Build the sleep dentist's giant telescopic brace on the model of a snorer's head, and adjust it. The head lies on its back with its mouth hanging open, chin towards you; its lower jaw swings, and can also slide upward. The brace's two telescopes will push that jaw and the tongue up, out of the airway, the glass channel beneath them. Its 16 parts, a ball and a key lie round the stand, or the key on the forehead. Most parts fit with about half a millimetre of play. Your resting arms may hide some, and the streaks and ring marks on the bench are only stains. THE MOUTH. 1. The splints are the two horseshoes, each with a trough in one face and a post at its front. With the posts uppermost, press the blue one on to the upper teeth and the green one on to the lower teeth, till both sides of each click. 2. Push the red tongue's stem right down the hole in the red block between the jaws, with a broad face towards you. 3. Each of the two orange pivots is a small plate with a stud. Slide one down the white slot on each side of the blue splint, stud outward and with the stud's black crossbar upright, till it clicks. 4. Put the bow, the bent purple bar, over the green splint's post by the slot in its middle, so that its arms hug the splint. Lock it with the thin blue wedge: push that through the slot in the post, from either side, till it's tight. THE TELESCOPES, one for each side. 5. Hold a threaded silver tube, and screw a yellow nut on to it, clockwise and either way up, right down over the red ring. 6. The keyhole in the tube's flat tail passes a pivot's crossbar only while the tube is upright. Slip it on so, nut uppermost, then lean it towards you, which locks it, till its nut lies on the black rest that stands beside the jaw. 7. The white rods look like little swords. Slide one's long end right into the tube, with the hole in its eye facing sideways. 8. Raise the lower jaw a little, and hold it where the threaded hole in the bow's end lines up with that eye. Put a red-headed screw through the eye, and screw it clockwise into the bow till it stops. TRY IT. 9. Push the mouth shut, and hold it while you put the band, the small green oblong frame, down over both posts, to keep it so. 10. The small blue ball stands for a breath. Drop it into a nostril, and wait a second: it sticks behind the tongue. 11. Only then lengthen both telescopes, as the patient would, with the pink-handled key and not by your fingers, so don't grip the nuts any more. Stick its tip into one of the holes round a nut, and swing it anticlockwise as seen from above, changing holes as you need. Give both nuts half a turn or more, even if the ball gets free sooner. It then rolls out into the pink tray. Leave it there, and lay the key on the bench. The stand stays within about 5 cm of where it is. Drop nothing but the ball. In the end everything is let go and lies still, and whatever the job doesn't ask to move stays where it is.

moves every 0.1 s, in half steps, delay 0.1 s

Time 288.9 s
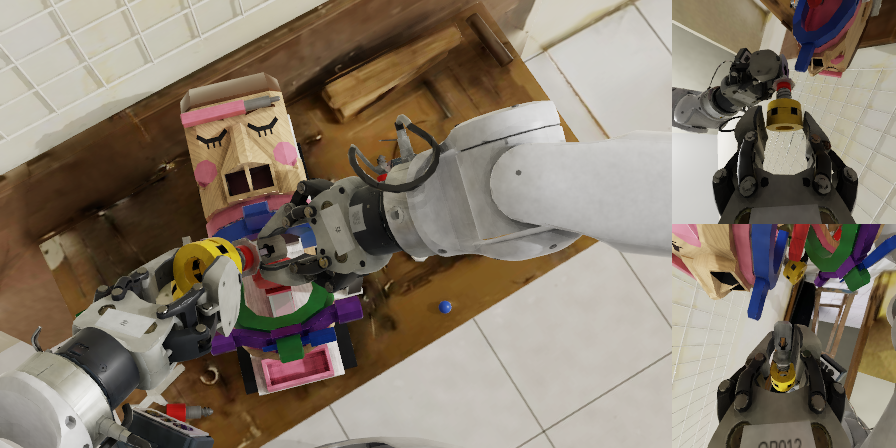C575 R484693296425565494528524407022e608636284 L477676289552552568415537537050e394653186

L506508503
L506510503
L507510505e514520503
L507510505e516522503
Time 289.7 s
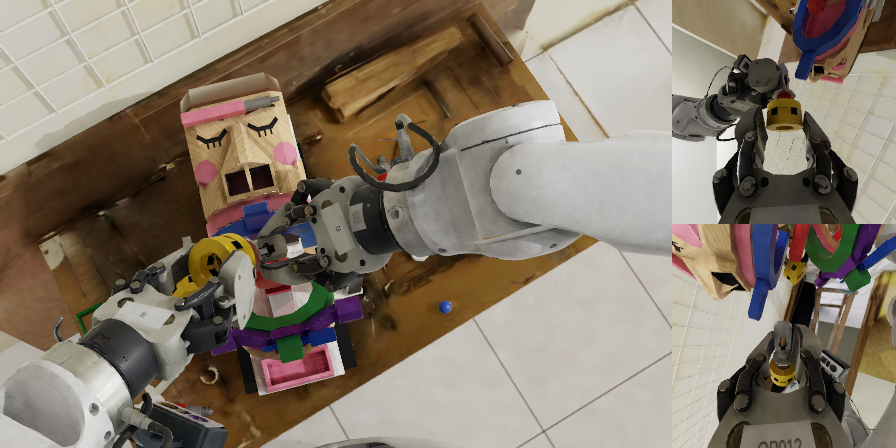C575 R484694296425565494528524407022e608636284 L479680291551553567414537536050e397657188

hold
hold
L500502500500502500517
L500502500500502500517
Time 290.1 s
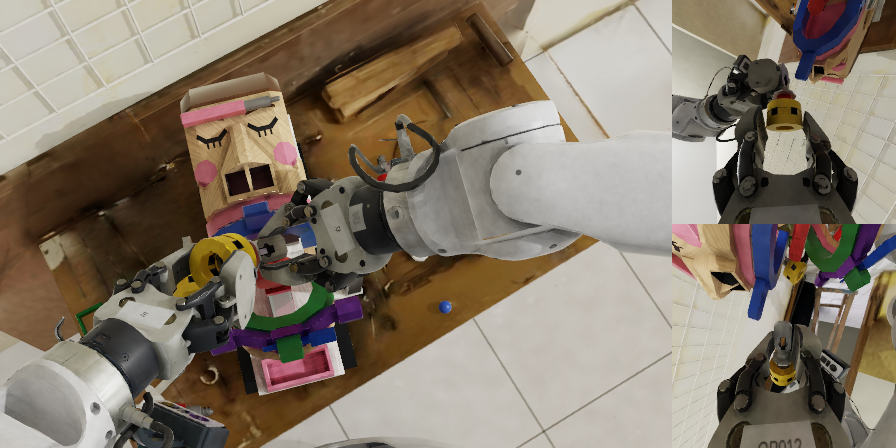C575 R484693296425565494528524407022e608636284 L479680291552553567415537537052e397657188

L500500500500500502514
hold
hold
hold
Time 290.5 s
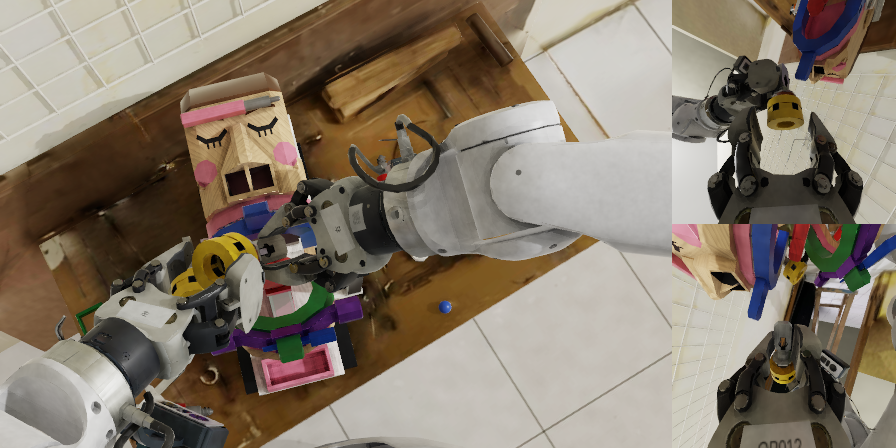C575 R484693296425565494528524407022e608636284 L479680291551553567414536537066e397657189

hold
L500502498485506505500
L500502498472512511500
L499492508473512513500
L499494508473512513500
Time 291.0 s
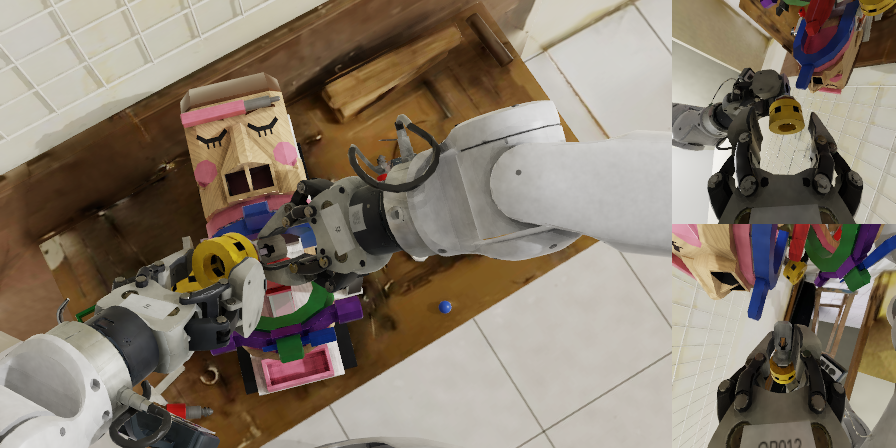C575 R484693296425565494528524407022e608636284 L479681290552565556414537537066e397657196

L499496506471514513500e518508579
L499496506469514513500e522502581
L500492510469484494500
L498494510467454480500
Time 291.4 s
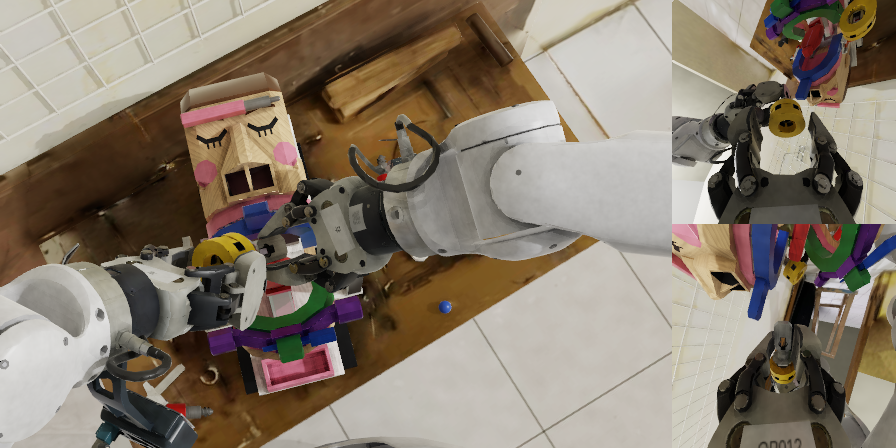C575 R484693296425565494528524407022e608636284 L479681290550579536414539533066e400658210

L500498502466444473500
L500500500466442473500
L500500500481466484500
L502498500495492495500e515516497
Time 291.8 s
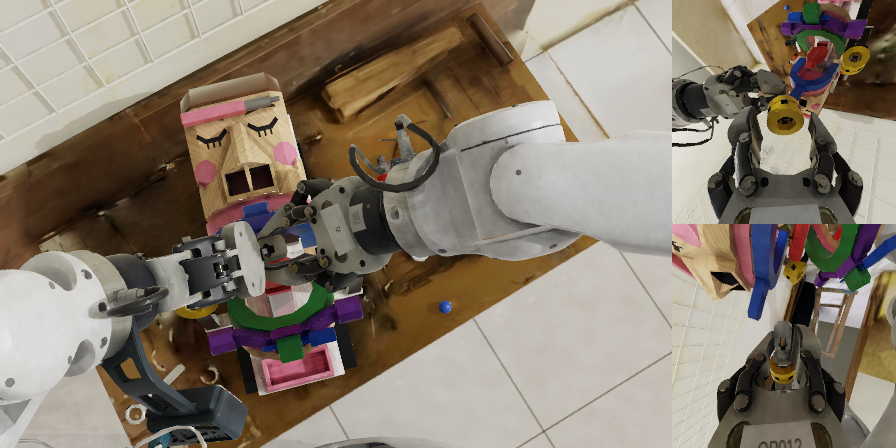C575 R484693296425565494528524407022e608636284 L479680290549579536417555491066e404662212

Le511510498
hold
hold
hold
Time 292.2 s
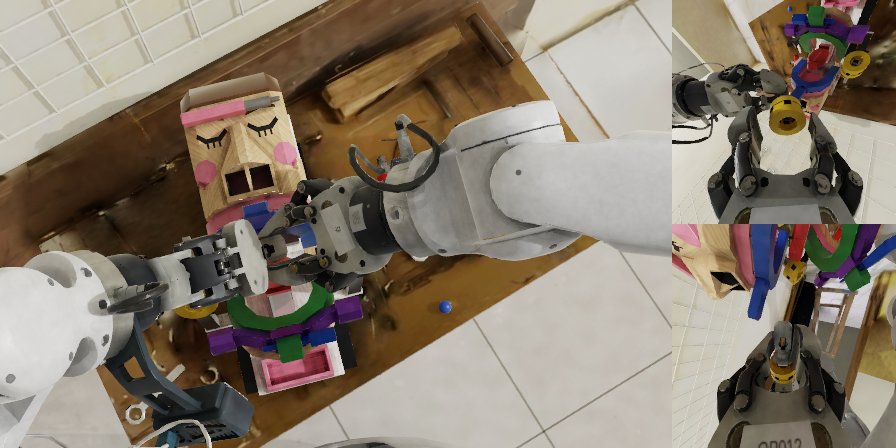C575 R484693296425565494528524407022e608636284 L480680290549579536418556489066e406664211

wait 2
L498500500500500500495
L500500500500500500495
L500500500500500500495
L500500500500500500495
L500500500500500500495
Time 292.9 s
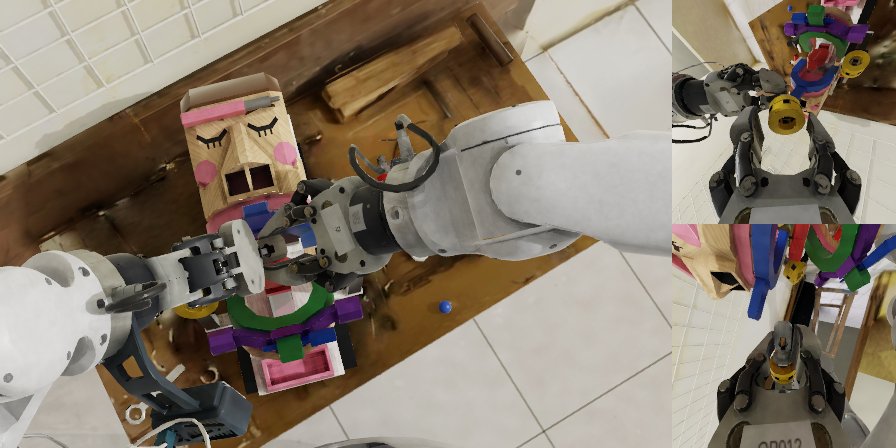C575 R484693296425565494528524407022e608636284 L479680291550579536418556489059e406664211

L500500500500500500495
L500500500500500500495
L500500500500500500495
L500500500500500500495
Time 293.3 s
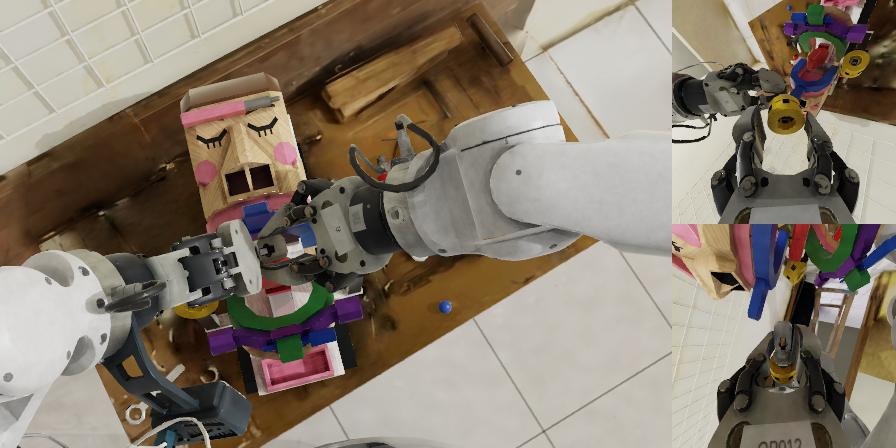C575 R484694296425565494528524407022e608636284 L479680291549579536418556489054e406664211

L500500498500500500495
L502500498500500500495
L502500498500500500495
L502498498500502500495
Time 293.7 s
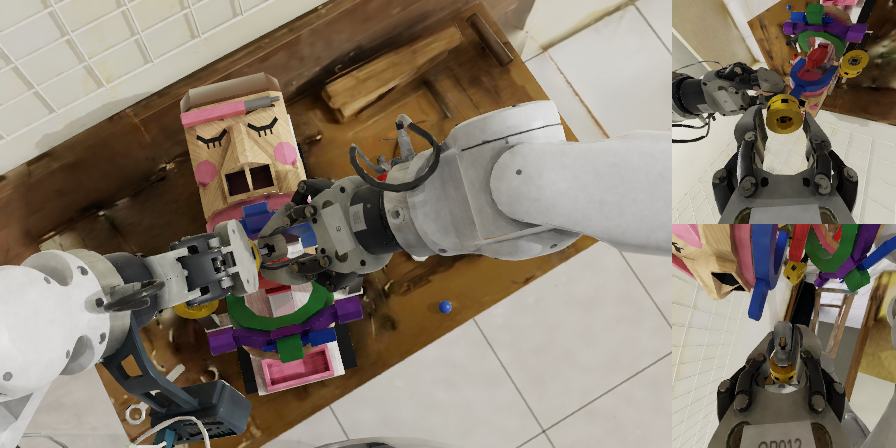C575 R484694296425565494528524407022e608636284 L479680291549579536418556488050e406664211

L502498498500502500495
L502498498500502500495
L502500498500500500509
hold
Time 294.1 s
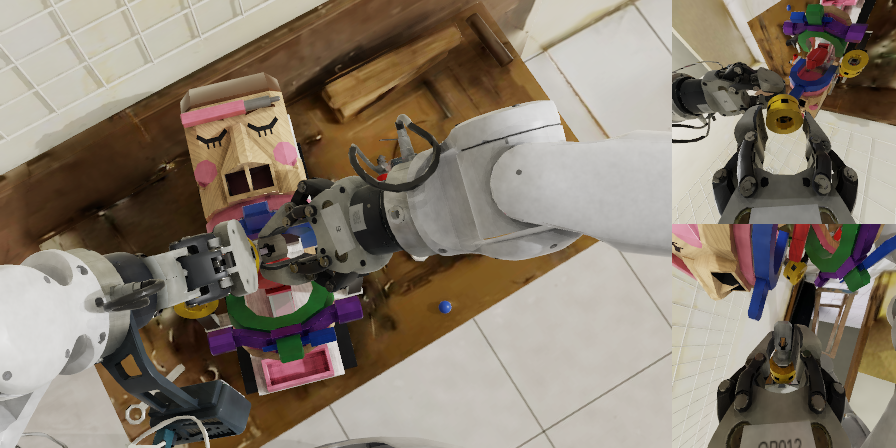C575 R484694296425565494528524407022e608636284 L479680291549579536418556488050e406664211

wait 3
L504502501
L508506501
L506504501523538517500
L506502501547576533500
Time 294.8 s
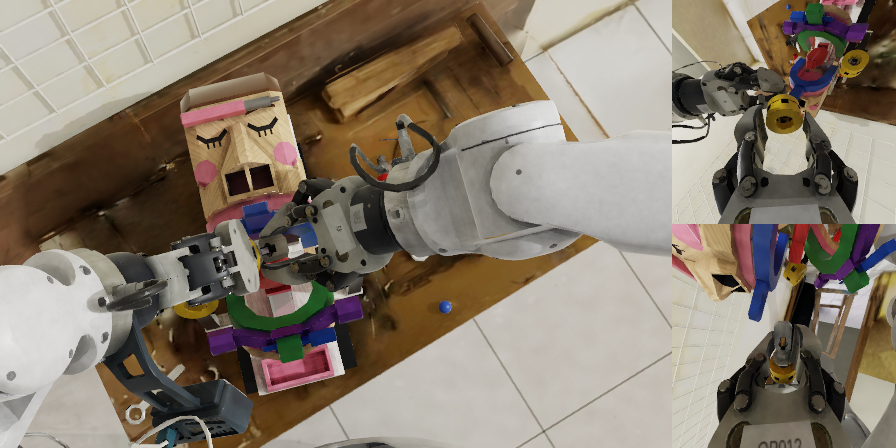C575 R484694296425566494528524407022e608636284 L479680291549579536416554495050e405663212

R496496497 L502504498554590540500
R496498497 L500506498554588540500
L498506498554588540500
L498506498551588542500
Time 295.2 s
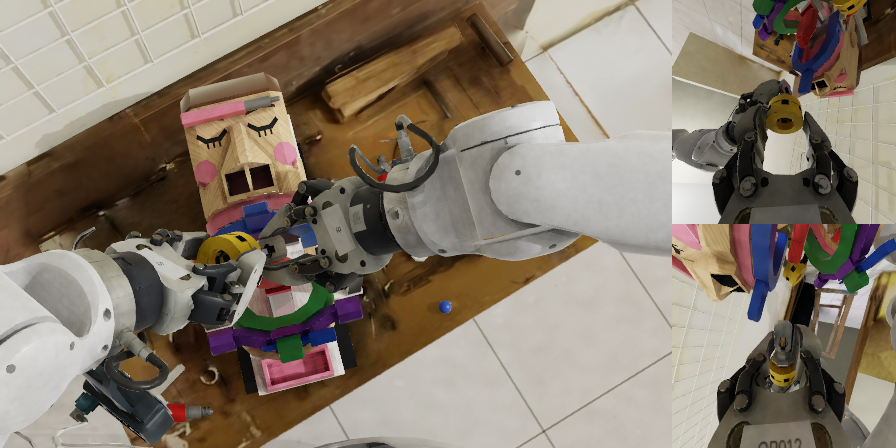C575 R484694296425566494528524407022e608636284 L480681291550579536425519563050e400656213

L498504500551588542500
L498504502554588540500
L498504502554586538500
L498504502552586540500
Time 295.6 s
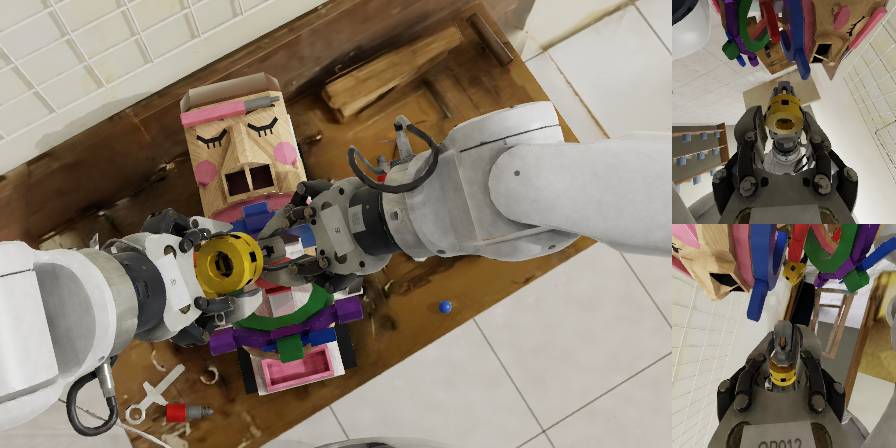C575 R484694296425566494528524407022e608636284 L480681291550579535482470594050e395650214

L496504501552586540500
L498504502552586538500e457400523
L492506499557594545500e456382527
L490506498564606552500e466378528
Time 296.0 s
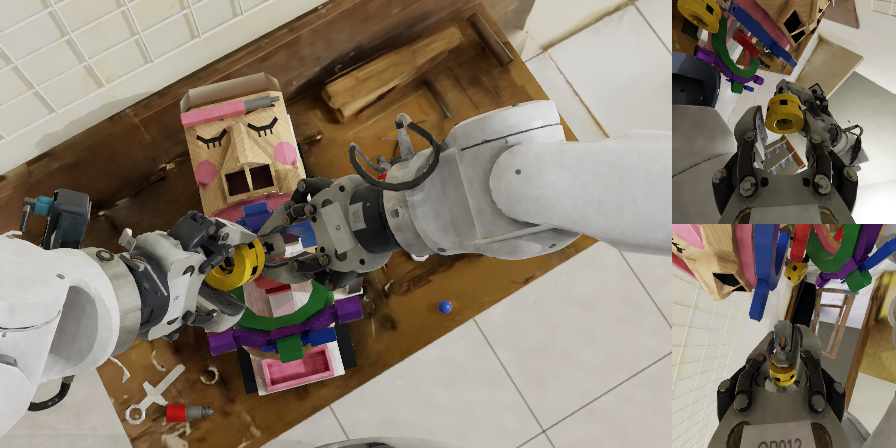C575 R484694297424565495528524407022e608636284 L481681292550579535545442568050e391639217

R501500496 L489506496571616558500e475382528
R499500494 L487506495576626563500e483392525
R499500494 L485508491579634567500e490406523
R498500491 L483510491579636569500e494422519
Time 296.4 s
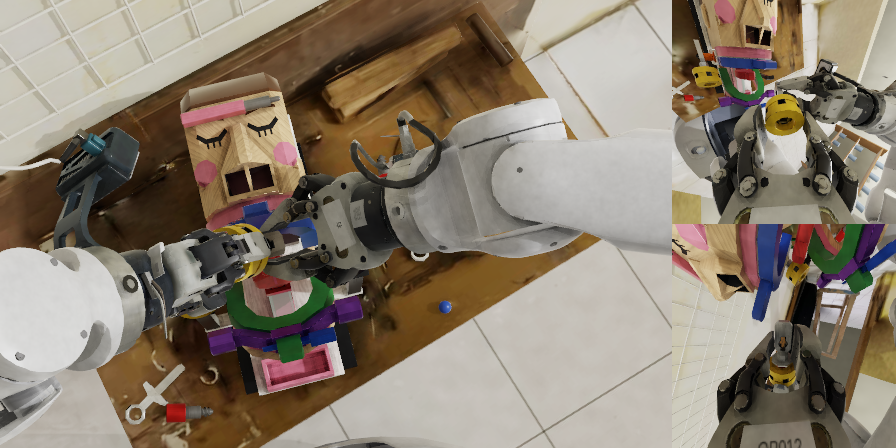C575 R484693297424565495527525407022e608636283 L481681293550578537579441517051e388627220

R498502491 L481512490578634571500e499440516
R499502494 L483512493575626567500e500456512
R501502496 L485510495568614559500
R502502498 L490508498558596549500
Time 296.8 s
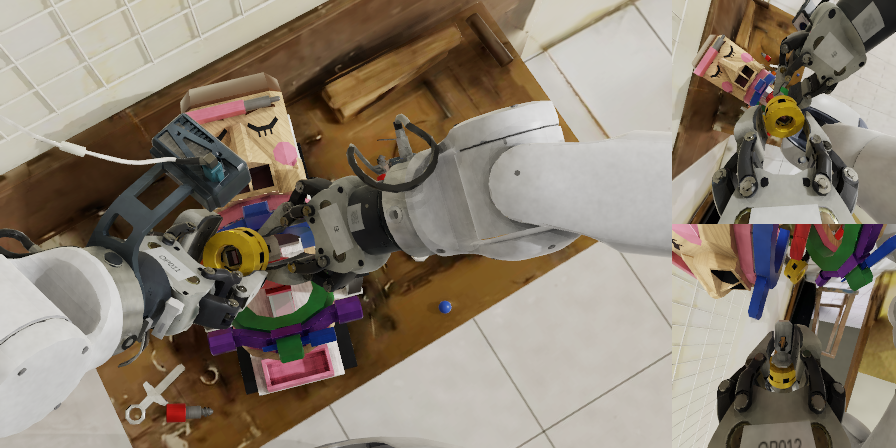C575 R484693296424565494528525407022e608636284 L481681292549579536562498421051e387616223

R504504501 L494506501553588542500
R504504503 L496504499552586540500
R504504503 L496504499552586540500e500506498
R505504505 L498504500552588540500e498512498
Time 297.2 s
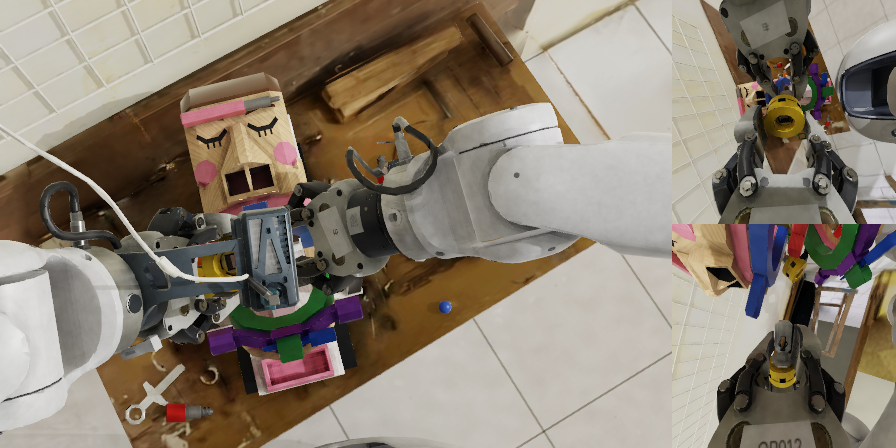C575 R483693295424565494529524407022e608636284 L481681292548579537505540408050e388613224

R505504507 L500504498550586538500
R505504507 L501504496550586538500
R504504509 L499504496552588540500
R504504509 L497506493553592542500
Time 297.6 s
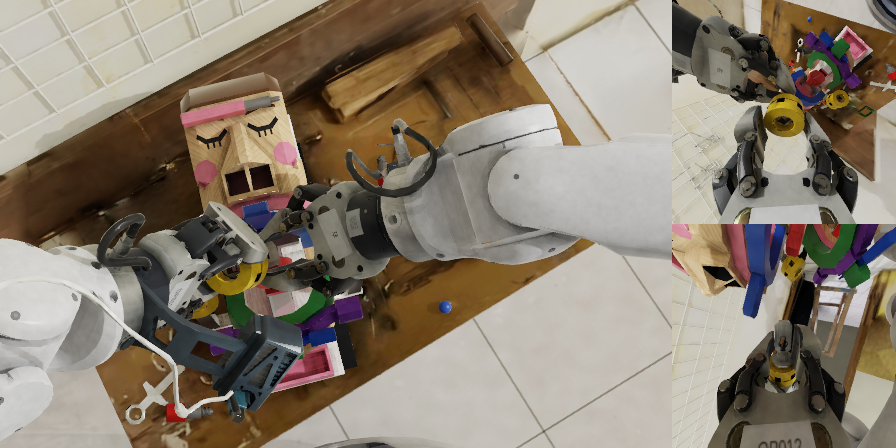C575 R483693295424565493529524407022e607636284 L481681293550578537437562454050e388612225

R504504509 L497506493555596545500
R506504511 L495508493556598547500
R506504511 L493510495556596549500
R506504511 L493510495554592547500
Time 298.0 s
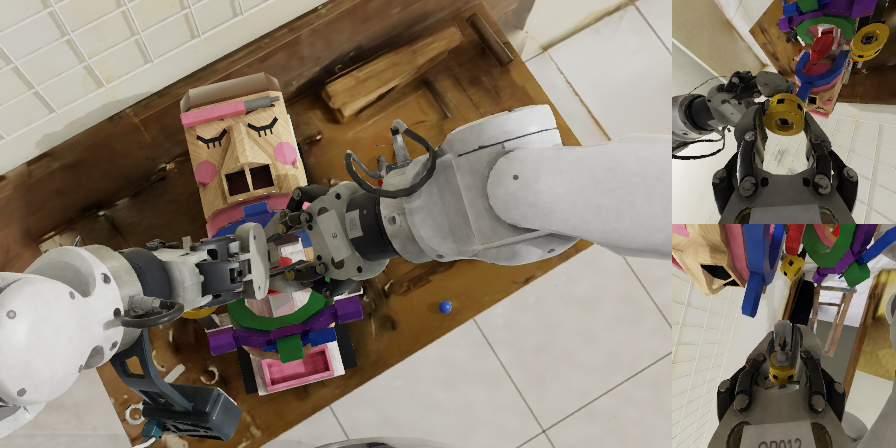C575 R483693294424565493529524407022e607636284 L481681292551578537414546521050e389606226

R506504511 L492508497528550525500e505484505
R506504511 L492506499505512507500e500500498
R504504509 L496504501
R504504509 L494504499
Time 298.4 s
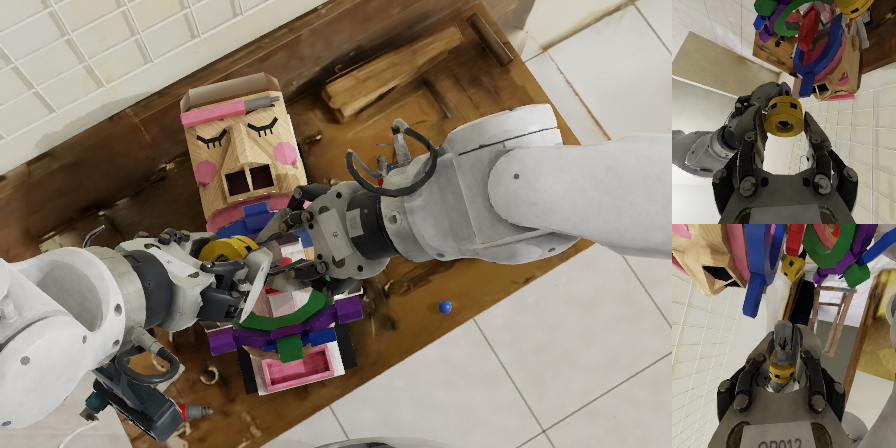C575 R483693295424565493529524407022e608636284 L481682292550579535420526554050e390601227

R503504507 L494504499
R503504507 L494504499
R503502505 L496504499
R503502505 L496504499
R503502505 L496504499
R503502505 L496504499
R503502505 L496502499
R501502504 L496502499
R501502504 L496502499
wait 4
L500500500500500500490
hold
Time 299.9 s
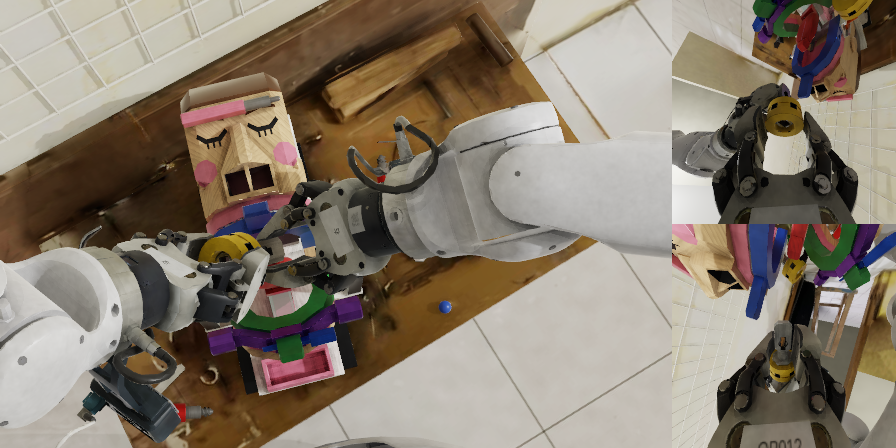C575 R484693295424565494529524407022e608636284 L480683291550579535420526554050e390601227

hold
hold
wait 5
R500500500500500500515
R500500500500500500515
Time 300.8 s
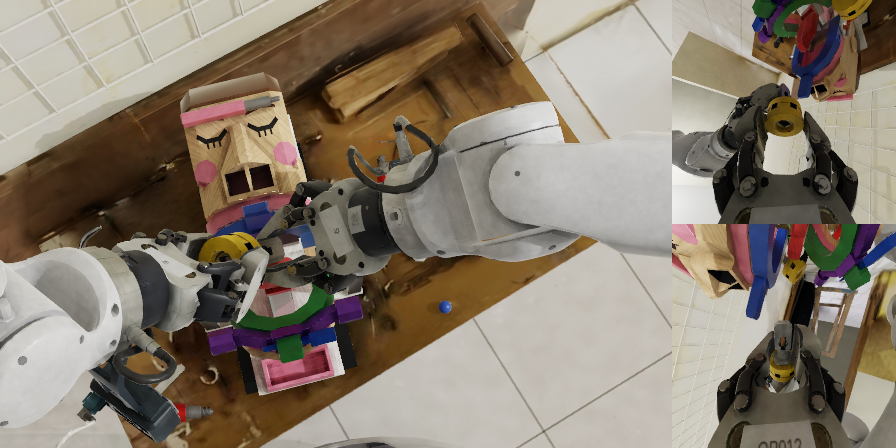C575 R484693296424565494528524407023e608636284 L480683292550579535420526554050e390601227

R500500498500500500511
R498498491 L502496502
R498498491 L502496502
R497498493 L502498502
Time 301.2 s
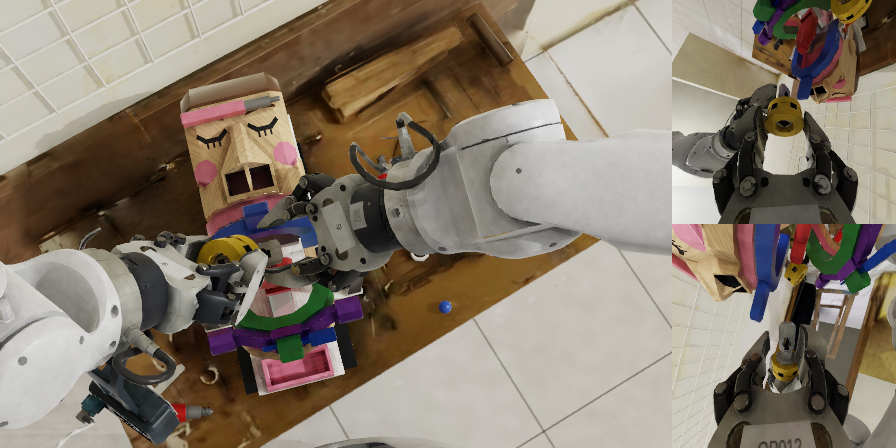C575 R484694297425566495528524407035e609636283 L480683291549580535420526554050e390602227

R497498493 L504498503
R525488496495498503500 L502498502
R553478502493500505500 L502498502
R542482502495500505500 L502496502
R529508509492500511500 L502496502e507482507
R529534520487500516500 L502498502e509478508
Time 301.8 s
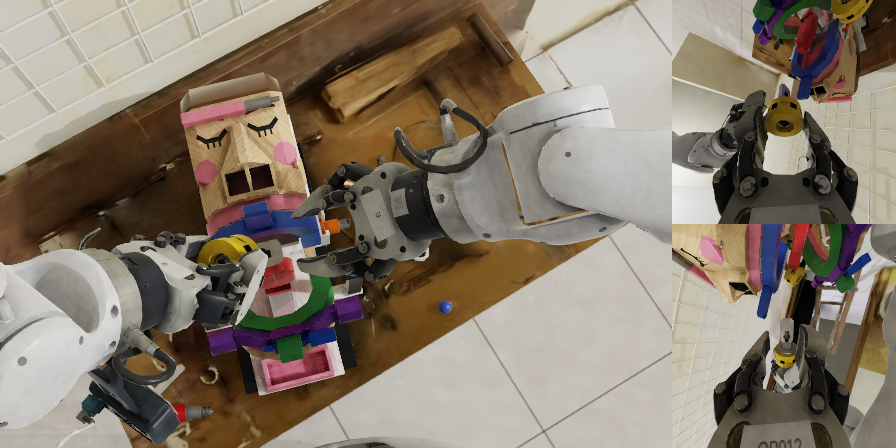C575 R492691299421561492527523406035e615635279 L480683291550579535420527553050e390601227

R541556532483504515500
R526540515488502508500
R526538515488502508500 L524496515496500509490
R529540522485502516500 L546494529491500517490
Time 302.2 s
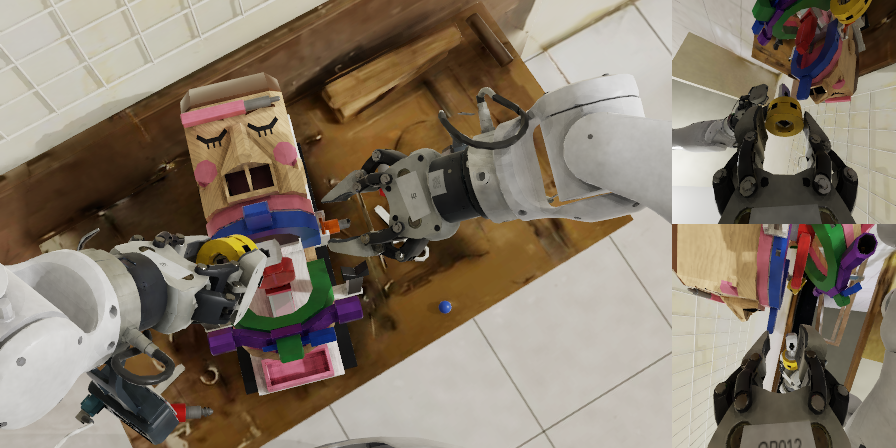C575 R498699304417555490523518404035e617638276 L480684291548581534419526553050e392599229

R541556532483504515500e498536489 L560486539491502517490
R525540517488502510500e498528491 L537488529496502509490
R521534516488504512500 L532504526496502511490
R526538523485502516500 L533522529489500516490
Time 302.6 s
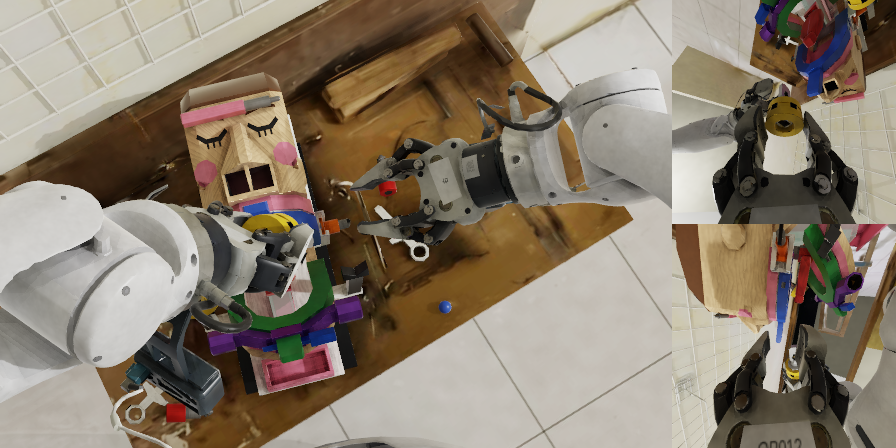C575 R504707309412545487520511403035e616643275 L488683296540587528417521552050e402596242

R539556532483504515500 L545526533489502518490
R523538518488502508500 L528514523494500511490
R508518501494500501500 L526524527492500513490
R495498493 L527540531489500516490
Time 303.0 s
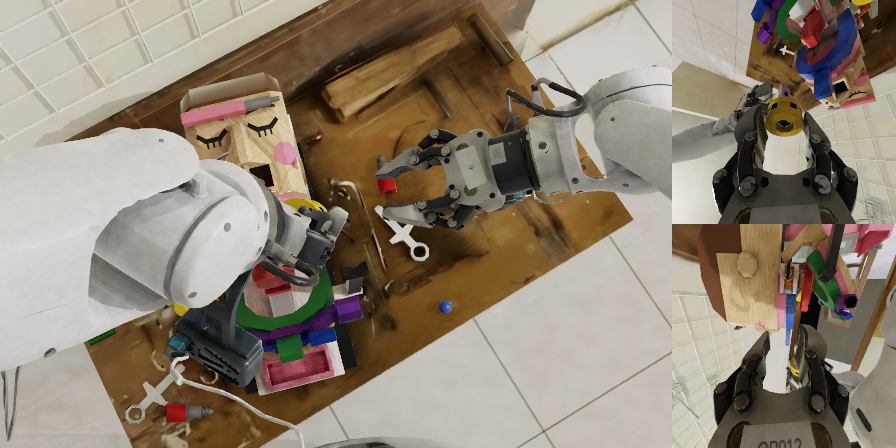C575 R510714315408538486517505402035e613647275 L494688301530593521415516551050e414596252

R495496493 L532544534489500516490
R495496493 L517528519492498509490
R495498493 L511522518495500507490
R495498493 L509524518494500509490
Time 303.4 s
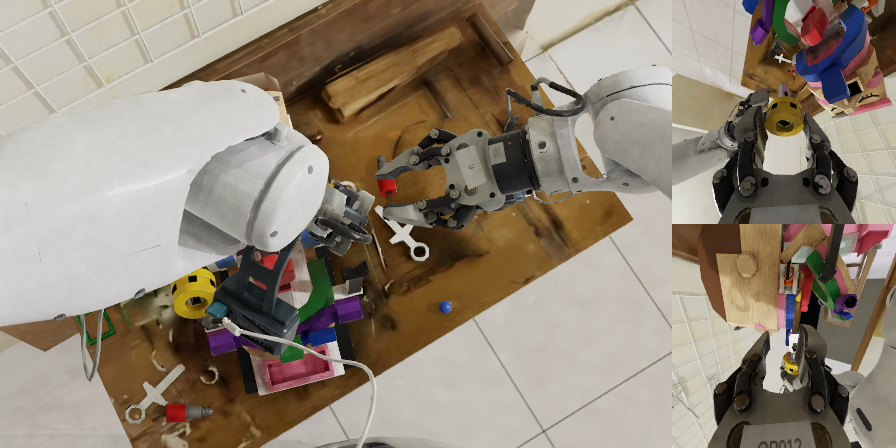C575 R510714315408538486517505402035e613647276 L499695306522596515414512550050e426598259

R495498493 L511524518494500509490
R495496493 L507520516495500507490
R495496493 L506516513497500506490
R495498493 L506512511497500506490
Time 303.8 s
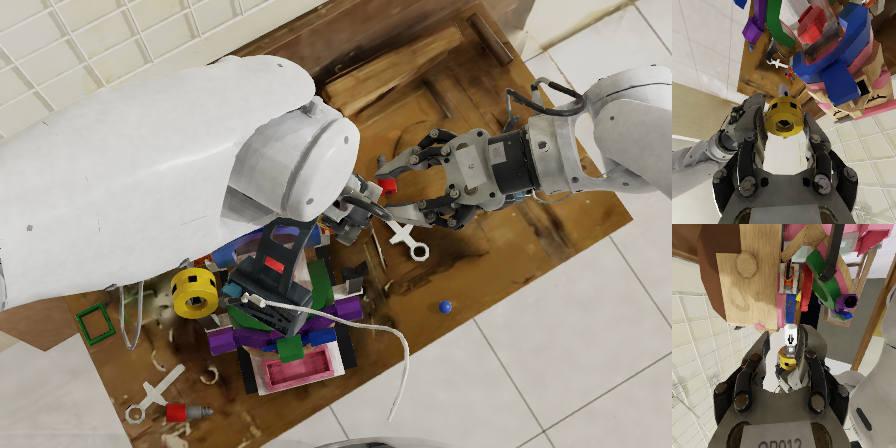C575 R510714315408537486517505402035e613647276 L500699309516598511414509550050e433601262

R495498493e497490508 L506512509
R495498493e497490508 L506512509497500504490
R496498497 L505512507
R496496499 L505510507497500504490
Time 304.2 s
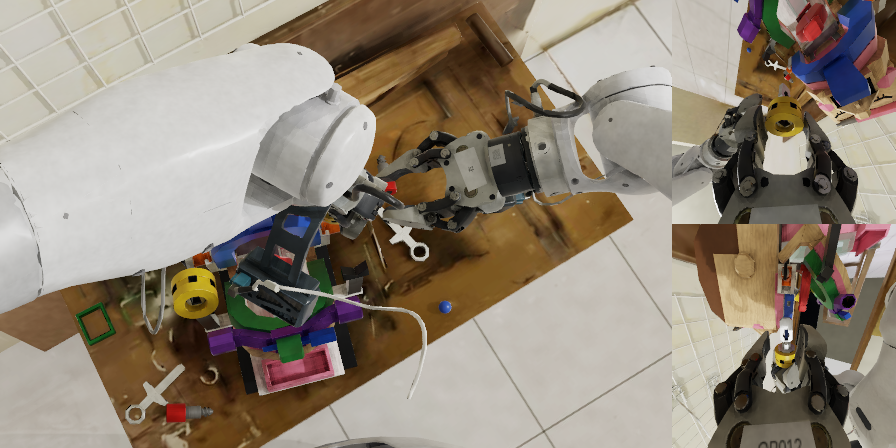C575 R510714314408537485518504402035e613646276 L501701310513599509413507549050e437602263

R496496499 L501506504
R496498497
R496498497
R496498497
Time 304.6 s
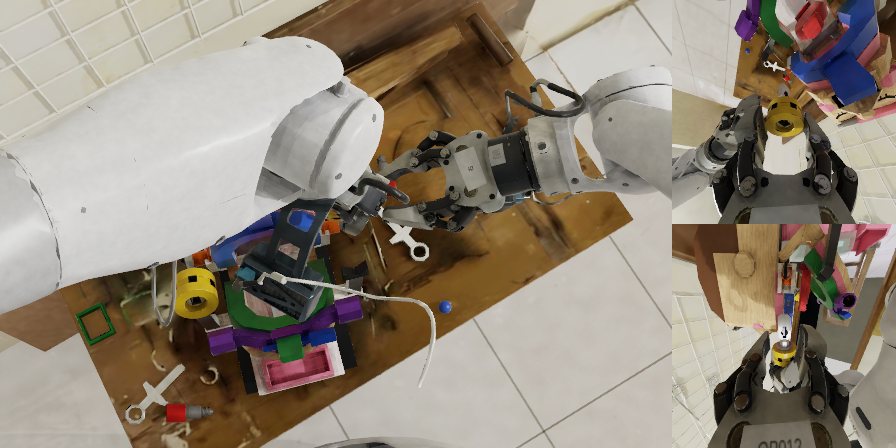C575 R510714314408537485518504402035e613646277 L501702311512599508413506549050e439603264

R496498497
R496498499
R496498499
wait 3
R483500495
R469500492
R466500488
R477500492
R481500494
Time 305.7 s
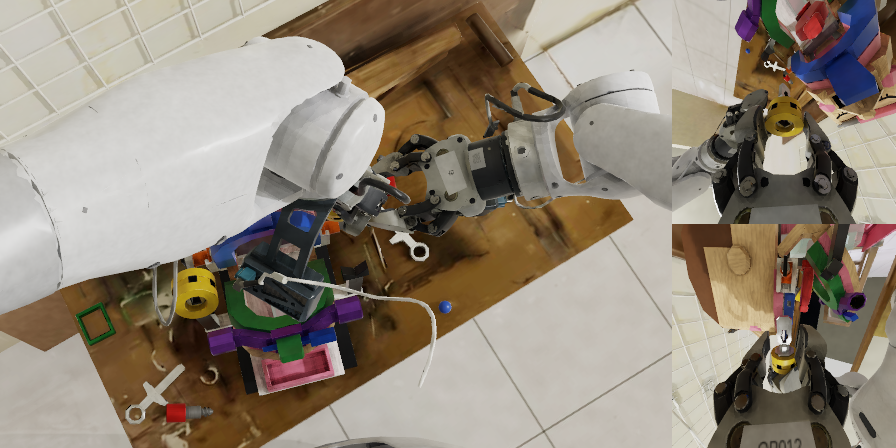C575 R505714313408537485518504402035e611647278 L501702311512599508413506549050e439603264

R483502495
R483502495
R485500495
R485500495500500502500
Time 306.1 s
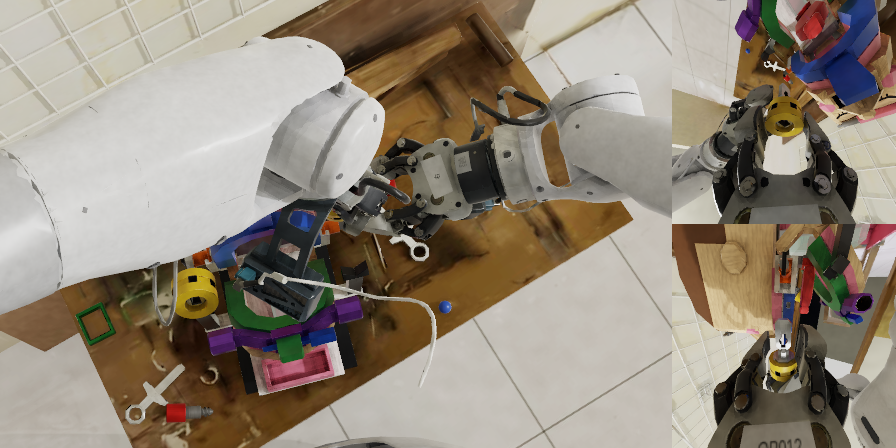C575 R501715312408537485518504402035e609647279 L501702311512599508413506549050e439603264

R485500495
R489502496
R496500501
hold
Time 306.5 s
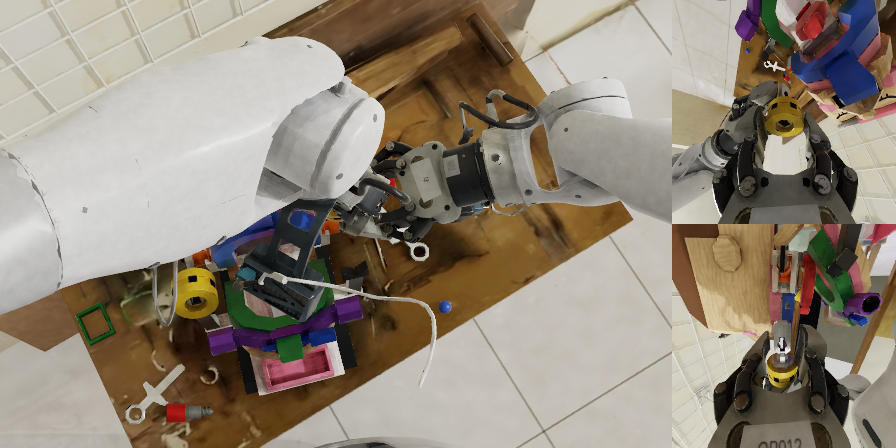C575 R499715312408536485518504402035e608648279 L501702311512599508413506549050e439603264

hold
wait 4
R500502498500500500474
R500502498500500500474
R500500500500500500483
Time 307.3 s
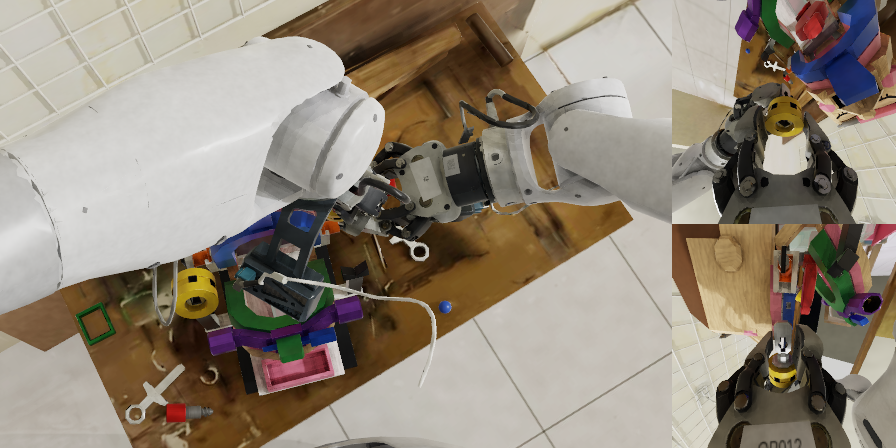C575 R499715312408536485518504402025e608648279 L501702311512599508413506549050e439603264

R500500500500500500487
R500500500500500500487
R500500500500500500487
hold
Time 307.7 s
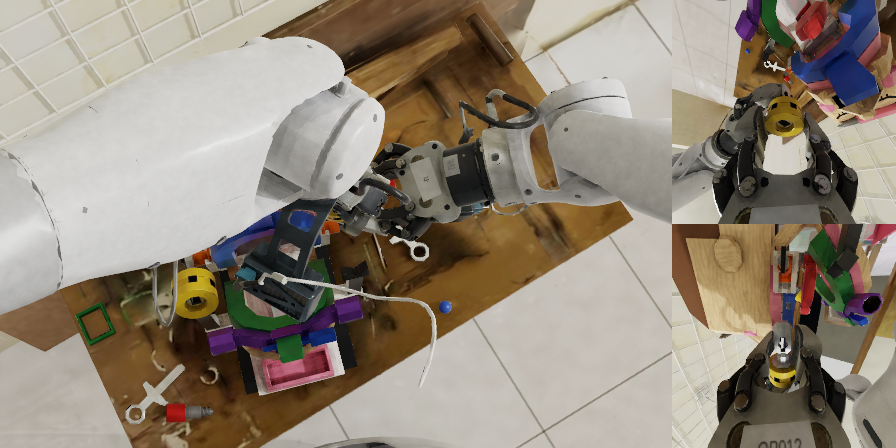C575 R499715312408536485518504402023e608648279 L501702311512599508413506549050e439603264

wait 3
L500500500500500500514
L500500500500500500514
L500500500500500500510
hold
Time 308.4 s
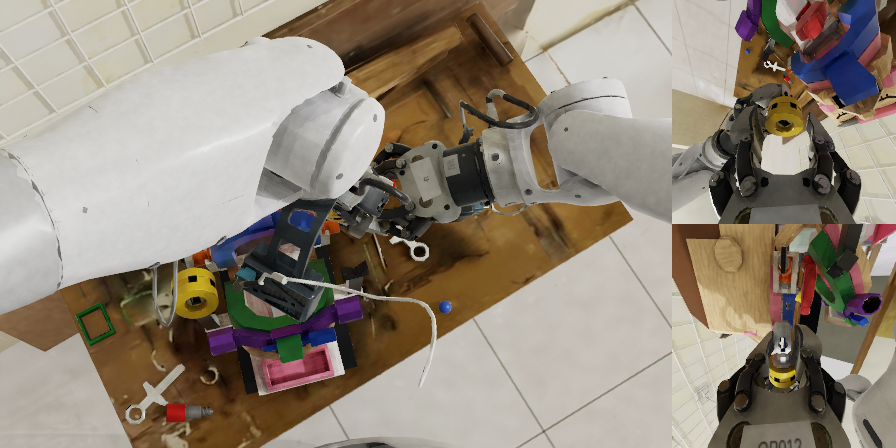C575 R499715312408536485518504402023e608648279 L501702311512599508413506549061e439603264

hold
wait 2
L494470499
L488440498
L489446504
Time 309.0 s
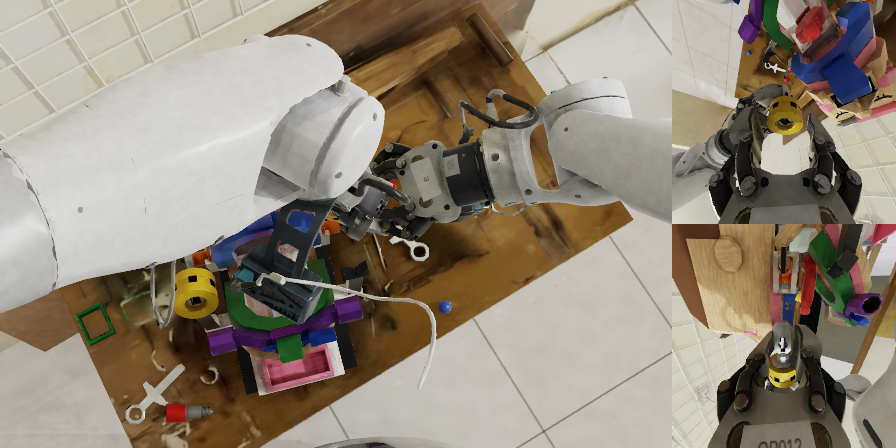C575 R499715312408536485518504402023e608648279 L501699310512599507413507550062e437601263

L471462491500496498500
L452470475
L455474480500496498500
R511522504497496504490 L454484475498496498500
